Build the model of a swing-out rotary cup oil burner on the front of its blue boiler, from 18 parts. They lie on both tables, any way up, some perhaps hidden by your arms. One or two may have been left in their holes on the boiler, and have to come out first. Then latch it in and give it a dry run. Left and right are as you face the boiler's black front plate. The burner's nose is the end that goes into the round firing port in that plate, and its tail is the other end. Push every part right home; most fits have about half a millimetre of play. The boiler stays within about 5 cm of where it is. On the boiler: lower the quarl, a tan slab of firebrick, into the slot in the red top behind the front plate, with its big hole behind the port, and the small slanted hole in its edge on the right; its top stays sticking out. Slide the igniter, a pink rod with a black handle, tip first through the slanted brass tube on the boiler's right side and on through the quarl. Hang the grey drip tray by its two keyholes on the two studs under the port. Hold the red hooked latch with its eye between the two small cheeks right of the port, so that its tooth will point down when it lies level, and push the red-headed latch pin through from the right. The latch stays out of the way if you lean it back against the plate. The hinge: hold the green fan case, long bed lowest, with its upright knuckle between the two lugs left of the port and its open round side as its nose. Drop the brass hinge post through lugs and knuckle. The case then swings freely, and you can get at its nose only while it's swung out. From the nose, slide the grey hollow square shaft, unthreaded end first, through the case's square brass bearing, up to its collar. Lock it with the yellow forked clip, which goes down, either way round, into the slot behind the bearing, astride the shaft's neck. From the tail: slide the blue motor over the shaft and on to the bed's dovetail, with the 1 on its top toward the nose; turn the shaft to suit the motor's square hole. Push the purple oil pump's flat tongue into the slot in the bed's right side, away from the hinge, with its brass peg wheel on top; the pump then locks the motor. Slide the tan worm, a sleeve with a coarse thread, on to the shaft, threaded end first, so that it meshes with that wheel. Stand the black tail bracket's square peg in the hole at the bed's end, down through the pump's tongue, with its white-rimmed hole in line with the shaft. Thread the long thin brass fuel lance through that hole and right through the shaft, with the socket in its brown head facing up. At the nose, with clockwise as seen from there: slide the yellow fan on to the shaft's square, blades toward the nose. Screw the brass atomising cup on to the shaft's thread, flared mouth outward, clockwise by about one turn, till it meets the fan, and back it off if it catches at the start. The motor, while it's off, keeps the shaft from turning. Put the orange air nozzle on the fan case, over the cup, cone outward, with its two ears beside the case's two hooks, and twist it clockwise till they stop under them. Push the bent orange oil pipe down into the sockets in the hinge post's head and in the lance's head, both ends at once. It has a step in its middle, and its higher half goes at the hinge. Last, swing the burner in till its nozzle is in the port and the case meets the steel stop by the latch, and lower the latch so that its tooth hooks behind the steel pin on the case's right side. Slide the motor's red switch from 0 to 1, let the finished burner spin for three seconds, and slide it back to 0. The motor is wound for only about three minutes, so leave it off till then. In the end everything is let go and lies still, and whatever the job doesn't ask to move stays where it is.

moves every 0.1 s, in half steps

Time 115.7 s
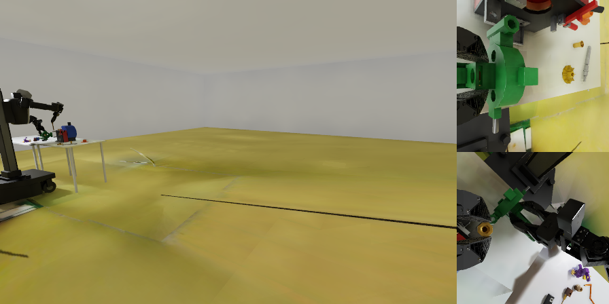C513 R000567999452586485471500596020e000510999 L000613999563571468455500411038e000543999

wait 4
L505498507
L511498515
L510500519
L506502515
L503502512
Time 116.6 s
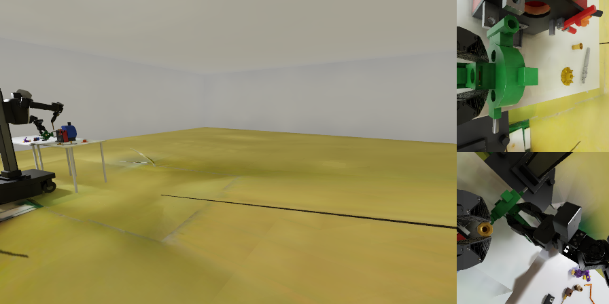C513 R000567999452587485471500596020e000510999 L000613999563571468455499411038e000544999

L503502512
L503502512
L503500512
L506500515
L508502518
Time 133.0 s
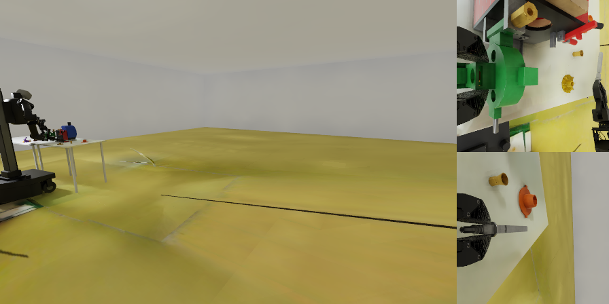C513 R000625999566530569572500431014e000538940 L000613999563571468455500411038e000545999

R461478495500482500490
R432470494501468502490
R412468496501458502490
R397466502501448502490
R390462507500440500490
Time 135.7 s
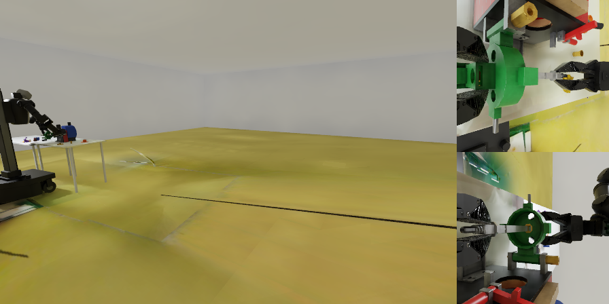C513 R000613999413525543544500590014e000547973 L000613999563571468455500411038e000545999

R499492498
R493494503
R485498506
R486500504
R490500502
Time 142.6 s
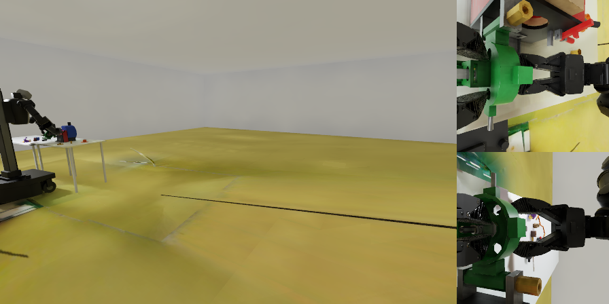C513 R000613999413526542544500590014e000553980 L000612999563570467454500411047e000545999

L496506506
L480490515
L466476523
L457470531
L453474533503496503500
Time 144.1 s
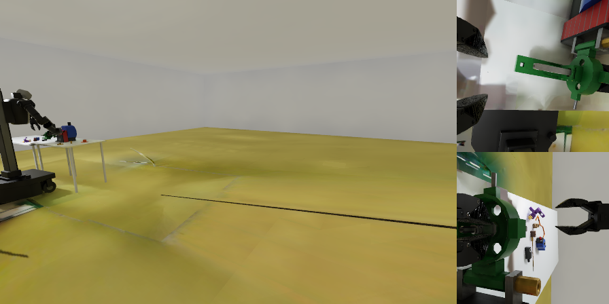C513 R000613999413526542544500590014e000553980 L000599999537591483470495405054e000505999

L362526549509486531500
L366530548508486529500
L365536546508486529500
L365538546508486529500
L369542545508488529500
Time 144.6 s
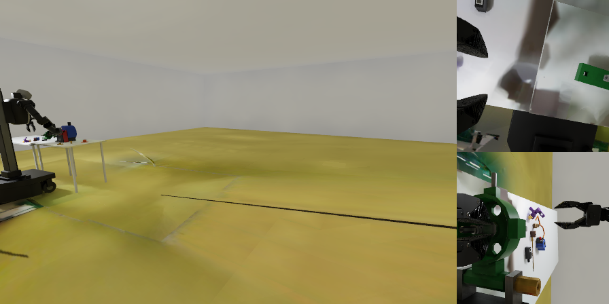C513 R000613999413526542544500590014e000553980 L000606999518598491480494402054e000494999

L369546545508488529500
L371552539508486529500e503498507
L371554539508486529500e503510507
L374554540507488527500
L377558539507488527500
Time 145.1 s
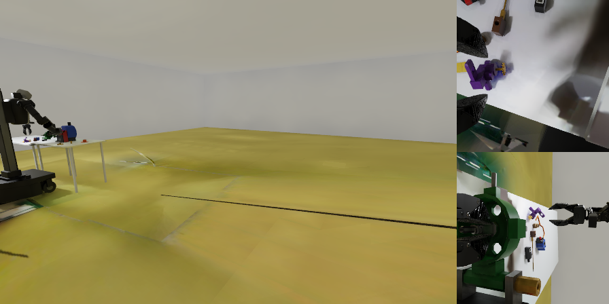C513 R000613999413526542544500590014e000553980 L000619999497600497490497401054e000498999

L387558535506490526500
L399556528505490522500
L414546523505490517500
L428540520504492516500
L443526515504494514500
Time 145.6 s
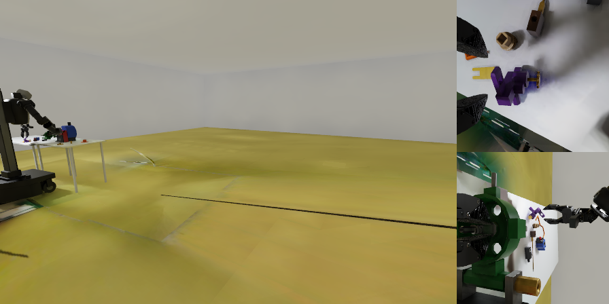C513 R000613999413526542544500590014e000553980 L000632999484599499496499400054e000510999

L459518511504496509500
L471504512505498507500
L476498510502498506500
L478496509
L478496509504498505500
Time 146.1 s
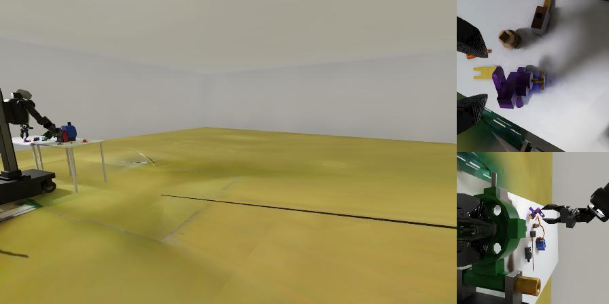C513 R000613999413526542544500590014e000553980 L000634999482598500497499400054e000512999

L480496509504498505500
L479494507
L482494508
L482496508
L482496508
L480494509
L480494509
L480494509
L482494508
L482496508
L468520511502498506500
L456544514503496507500
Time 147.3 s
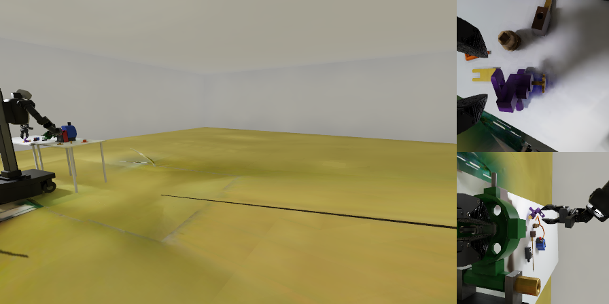C513 R000613999413526542544500590014e000553980 L000635999482598500497500400054e000514999

L458552509503496507500
L468548507502496506500
L471534508502498506500
L473522507502498506500
L474510506502498506500
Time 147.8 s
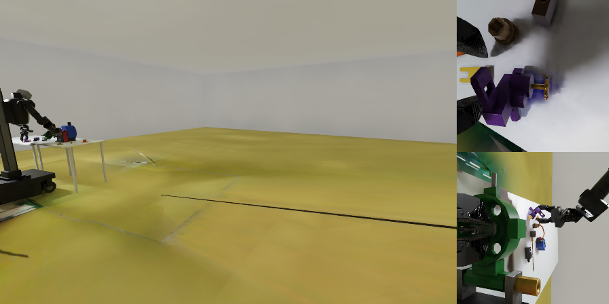C513 R000613999413526542544500590014e000553980 L000647999481598500498499400054e000524999

L477504508
L478498509502498506460
L477496508502498506460
L477496508502498506460
L477496508502498506474
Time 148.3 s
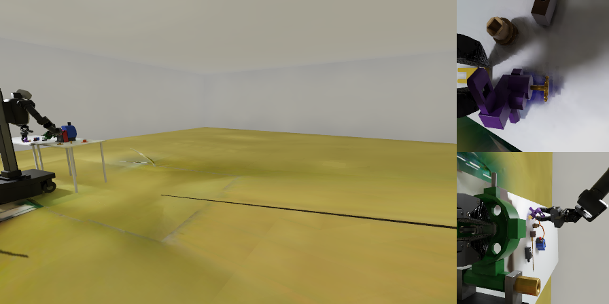C513 R000613999413526542544500590014e000553980 L000648999481598500498500400025e000525999

L476496506502498506476
L476496506502500506476
L476496506502500506476
L476490506
L476482506
L479464507
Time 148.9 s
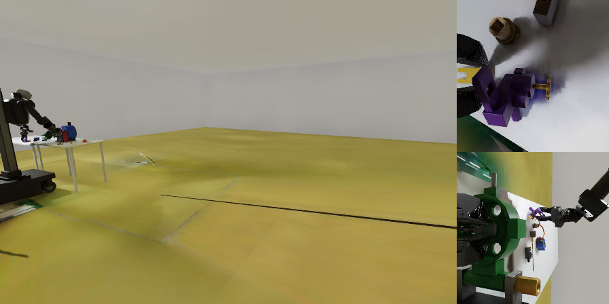C513 R000613999413526542544500590014e000553980 L000647999481598500498499400025e000524999

L479450507
L478444509504498505490
L480446509504498505490
L481464510
L481484510
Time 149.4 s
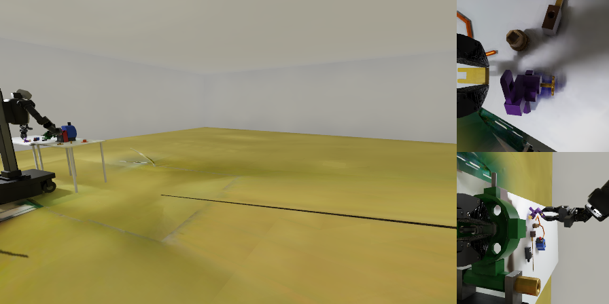C513 R000613999413526542544500590014e000553980 L000636999481598500499500400025e000514999

L479494507
L479494507
L479494507
L482494508
L482494508
L482494508
L482494508
L480494509
L485496506
L489498505
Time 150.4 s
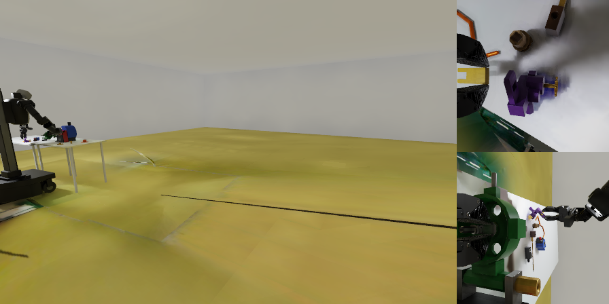C513 R000613999413526542544500590014e000553980 L000636999480598501499500400025e000513999

L491498504
L491498504
L491498504
L491498504
L491498504
L493498503
L496498502
hold
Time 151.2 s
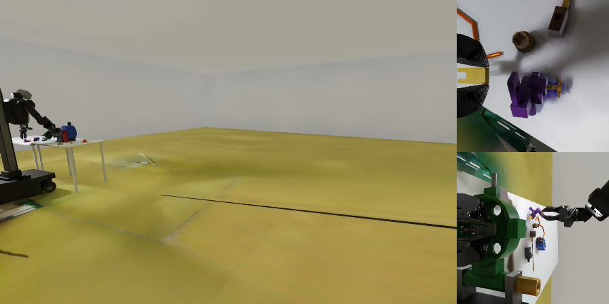C513 R000613999413526542544500590014e000553980 L000636999479598501499501400025e000513999

hold
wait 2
L514482496498502496490
L527462493497504493490
L546440491496504486490
L558428484497504482490
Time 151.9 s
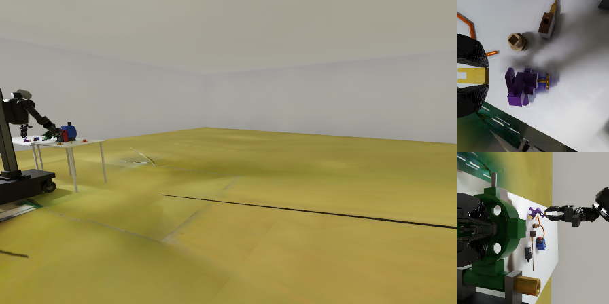C513 R000613999413526542544500590014e000553980 L000629999485599499498499400025e000505999

L572416480495508478490
L581410477494510476490
L586410477494508474490
L587414474494508474490
L589418473495508472490
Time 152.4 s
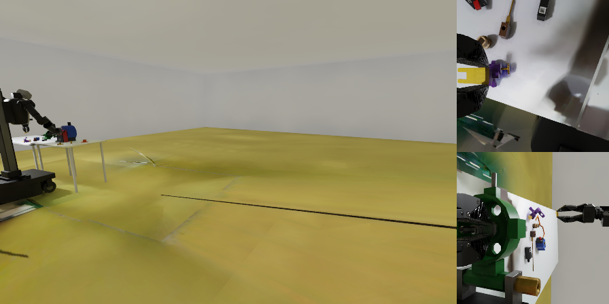C513 R000613999413526542544500590014e000553980 L000607999508600494492495401025e000481999

L594420471492508471490
L596426470492508471490
L600430471493508468490e505464487
L603436467493508468490e504476490
L604440469493508468490
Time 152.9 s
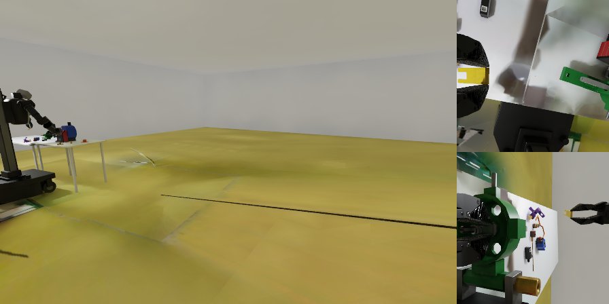C513 R000613999413526542544500590014e000553980 L000589999534593486483491402025e000471999

L613446465492510466490
L616452466492510466490
L622460464492510465490
L622466464491508463490
L625476462491508463490
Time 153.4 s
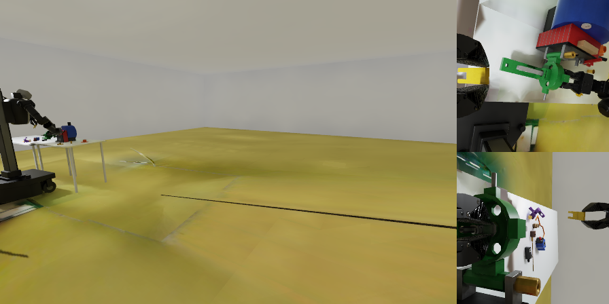C513 R000613999413526542544500590014e000553980 L000578999559577476473491404025e000479999

L625482462492510465490
L628490459490510465490
L626494460490508467490
L626502460492508465490
L625508462492508465490
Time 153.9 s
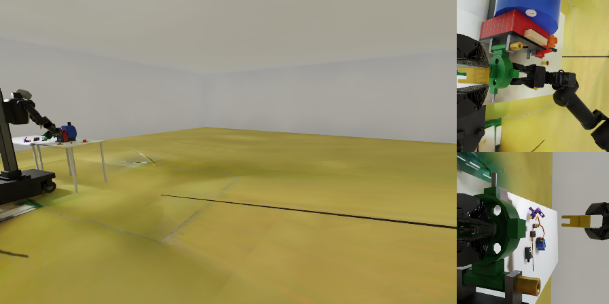C513 R000613999413526542544500590014e000553980 L000576999578552465462495408025e000512999

L611522464490508465490
L600530469490508467490e563644484
L565546479491506473490e557618476
L540548487490504476490
L514550498493502488490
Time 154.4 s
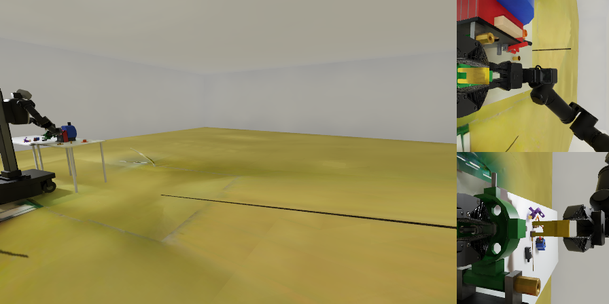C513 R000613999413526542544500590014e000553980 L000586999586529457455499410025e000540999

L506546498
L502524499
L500508496
hold
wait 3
L503500497501502497490
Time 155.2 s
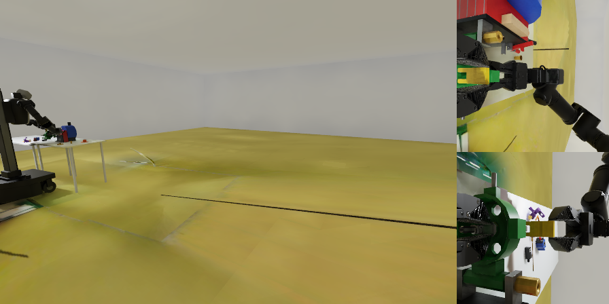C513 R000613999413526542544500590014e000553980 L000590999586528457455499411025e000544999

L503498497500504494490
L504512498
L503522501
L501518502
L501512502
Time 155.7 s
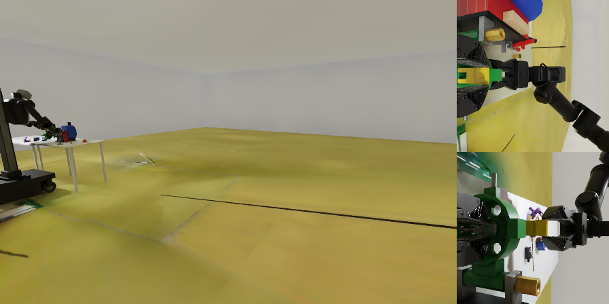C513 R000613999413526542544500590014e000553980 L000593999586526455454499411025e000546999

L501510502
L502508499
L500508500
L500510500
L501512502
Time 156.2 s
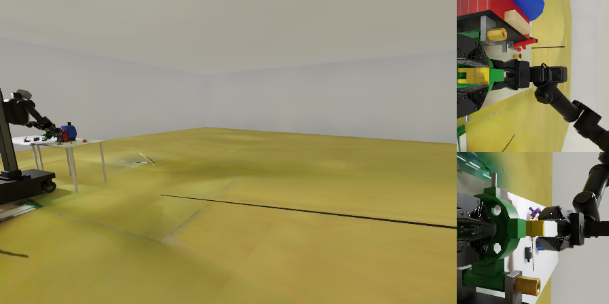C513 R000613999413526542544500590014e000553980 L000594999586525455454500411025e000547999

L498514501
L498514501
L498514501
L498514501
L498510501
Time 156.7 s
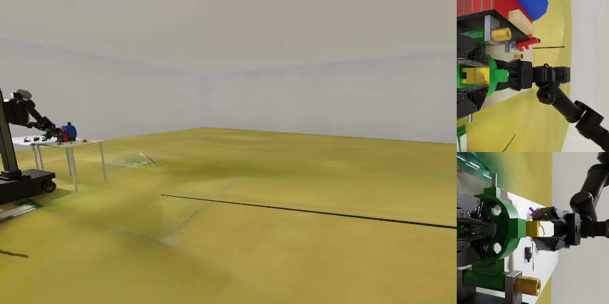C513 R000613999413526542544500590014e000553980 L000596999586525456454500411025e000548999

L498506501
L498504501
L498504501
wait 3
L498504501501500502508
L498506501
L500508500
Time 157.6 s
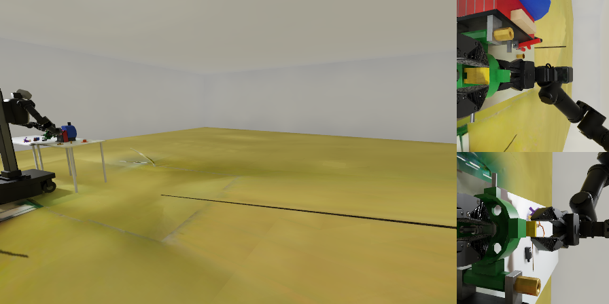C513 R000613999413526542544500590014e000553980 L000597999586526455454500411026e000549999

L500508500
L501510497
L502512499
L502514499
L502516499
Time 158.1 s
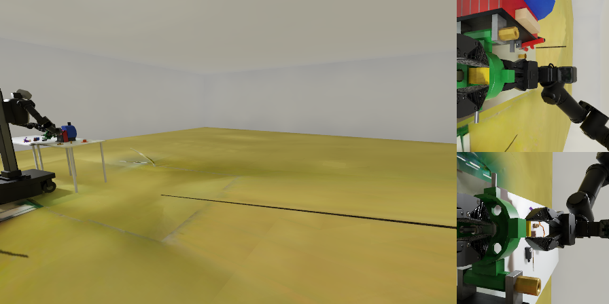C513 R000613999413526542544501590014e000553980 L000600999586526455454500411026e000550999

L500516500
L500510500
L500506500
L500506500
L500506500
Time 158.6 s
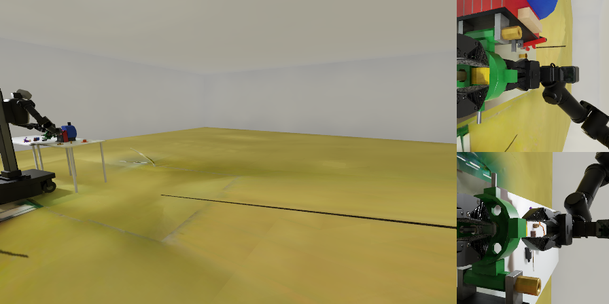C513 R000613999413526542544501590014e000553980 L000602999586526455454500411026e000551999

L500504500
L499504498
L500504500
L500504500
L499504498
L500504500
L500504500
L499504498
L500504500
L500504500
L499504498
L500504500
L498502501500500500490
L496500500
L496500500501498502514
L496500502501498502513
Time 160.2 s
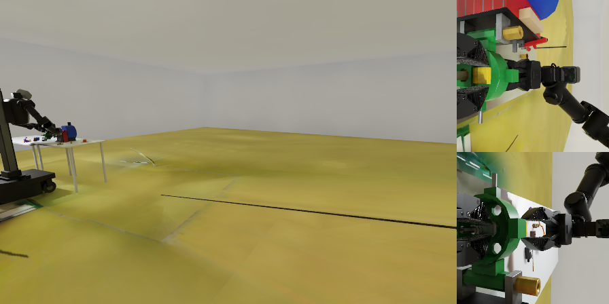C513 R000613999413526542544500590014e000553980 L000602999586526456454500411027e000551999

L500498500500500500510
L506492500
L504490500
L504492500
L504492500
L504492500
L504492500
L483484511
L462480523
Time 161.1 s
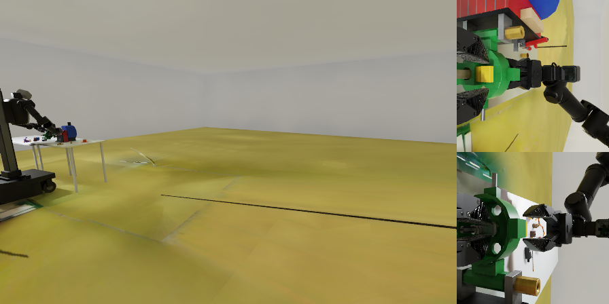C513 R000613999413526542544500590014e000553980 L000601999585526455454500411037e000549999

L437490540515504511500
L423498548528510521500
L411502562534514525500
L404514571537514526500
L401522574537514526540
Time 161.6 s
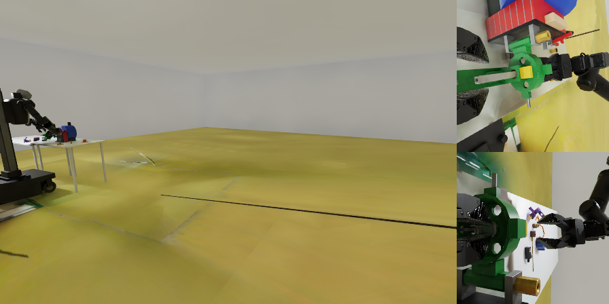C513 R000613999413526542544500590014e000553980 L000604999573554457443512419042e000537999

L400526577535512526540
L402526576535512526540
L402524576534512525525e490480507
L402524576534512525514e493484505
L402524576534512525506
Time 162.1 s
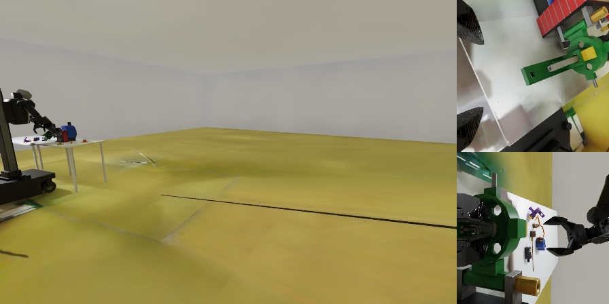C513 R000613999413526542544500590014e000553980 L000612999554579469431520430089e000531999

L401522574535512526500
L402520576535512526500
L401520574535514526500
L401520574534514525500
L400520573534512525500
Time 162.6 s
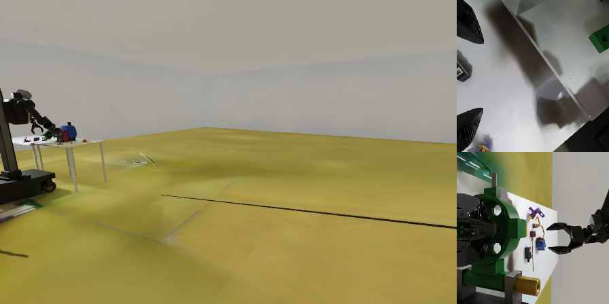C513 R000613999413526542544500590014e000553980 L000619999529595492418521447091e000525999

L400520571535512526500
L401520568535514526500
L401522564533514527500
L399524564533514527500
L401524564533514527500
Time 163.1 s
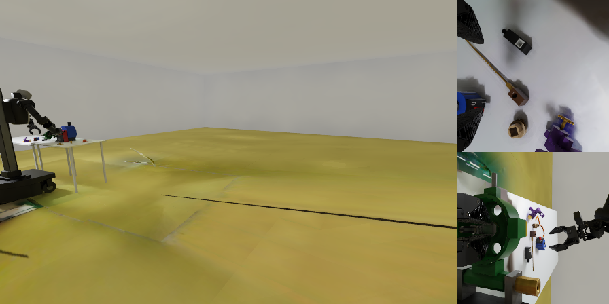C513 R000613999413526542544500590014e000553980 L000625999503596526407512466091e000521999

L409522556530512524500
L417522550527512523500
L432518540521510519500
L447518529517506515500
L465514521512504508500
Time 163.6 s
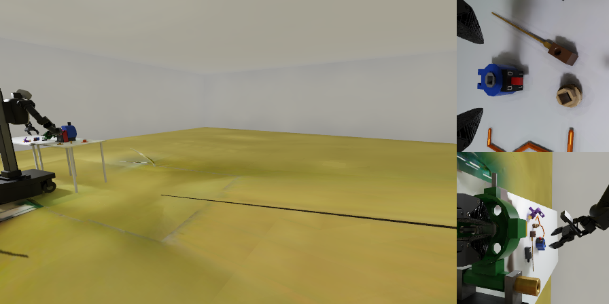C513 R000613999413526542544500590014e000553980 L000628999490587547403501476091e000522999

L478512509507504506500
L491506504
L499504498
L504502498
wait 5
L501526513
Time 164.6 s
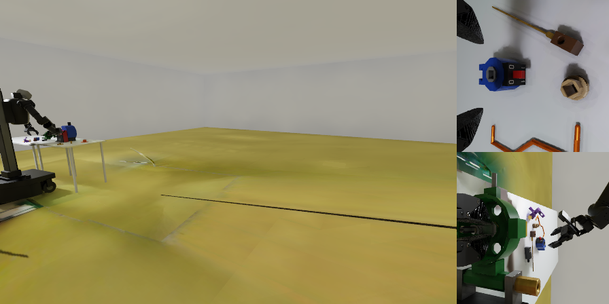C513 R000613999413526542544500590014e000553980 L000630999488586550403500477091e000524999

L499548524
L498554527
L496544528
L498532520
L498522516
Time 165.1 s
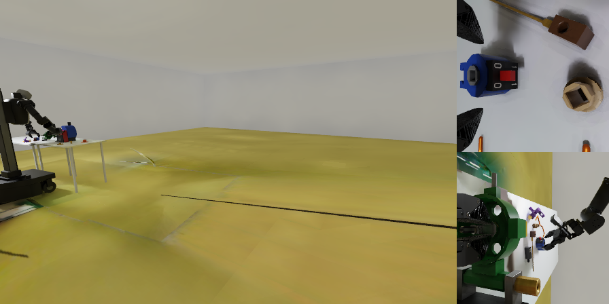C513 R000613999413526542544500590014e000553980 L000641999489586549403500478091e000533999

L498512510
L499506507
L500502504499500498460
L501500502499500498460
L498498501500500500460
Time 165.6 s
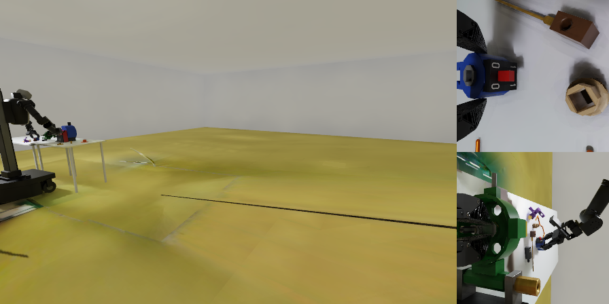C513 R000613999413526542544500590014e000553980 L000643999489586549403501477064e000534999

L500500500500500500460
L498500501500500500460
L500500500500500500460
L500500500500500500460
L500492500
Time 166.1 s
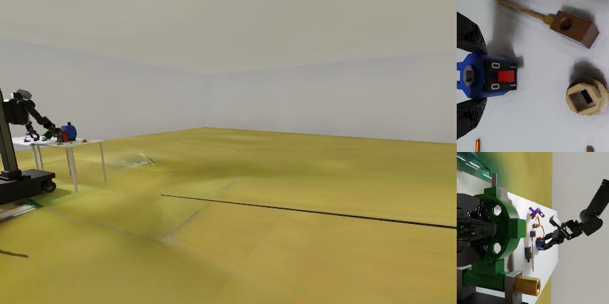C513 R000613999413526542544500590014e000553980 L000643999489587549403501477062e000534999

L501486497
L503464492
L505446491
L503438492
L505438491
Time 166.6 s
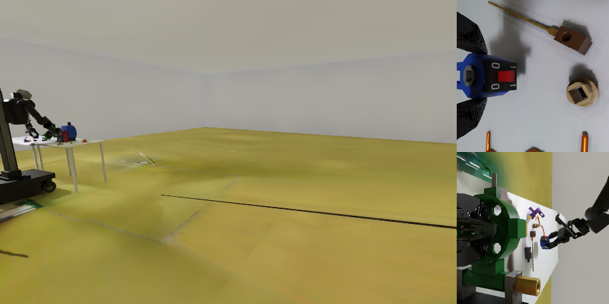C513 R000613999413526542544500590014e000553980 L000633999489587548403500477062e000528999

L505460496
L503484501
L501496502
L500496504
L500494504
L500494504
L500494504
L500494504
L500494504
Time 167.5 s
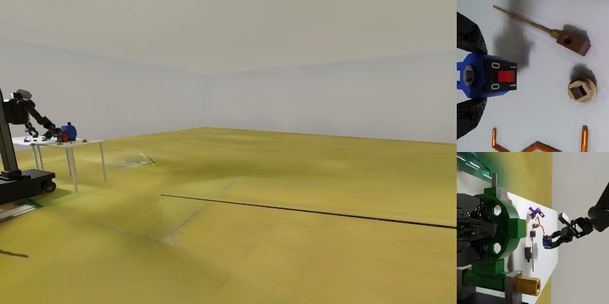C513 R000613999413526542544500590014e000553980 L000630999489587549403500478062e000525999

L502496504
L502498504
hold
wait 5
L516490487494496496490
L532482473487492490490
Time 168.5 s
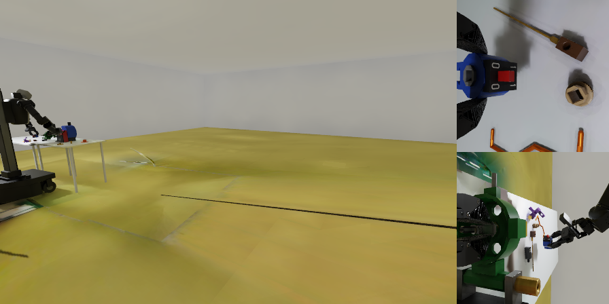C513 R000613999413526542544500590014e000553980 L000629999490588546403502475062e000524999

L555472461480490484490
L566466450474488480490
L584460443472486475490
L588458437469484474490
L590464431467484473490
